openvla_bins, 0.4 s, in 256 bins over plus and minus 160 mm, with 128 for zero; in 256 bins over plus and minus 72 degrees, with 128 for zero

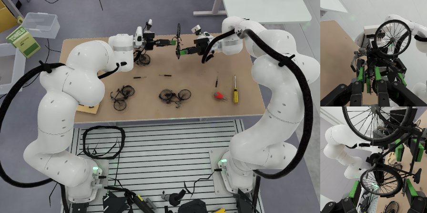R 97 -288 1074, -96 24 -12, -18 -26 95, 76. L 74 -351 1099, 100 -4 7, 8 22 -97, 16. Camera 1028, 0 -41 -91

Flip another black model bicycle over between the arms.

128 128 128 128 128 128 113 141 128 129 128 128 129 0
